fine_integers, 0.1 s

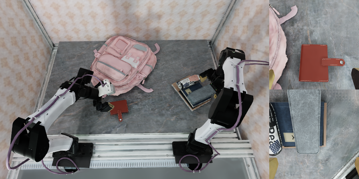R 272 -403 157, 0 4 -100, -91 -42 -1, 96. L 231 107 148, 13 -68 -72, -98 -19 1, 94. Camera -176 -11 957, 49 0 -87, -2 -100 -1
27212,-40282,15652,-26221,16682,399,9617,23109,10706,14841,19652,-16072,7795,9438

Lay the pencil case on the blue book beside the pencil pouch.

25932,-39774,16348,-26217,16862,907,9699,23092,10733,14814,19671,-16072,7773,9502
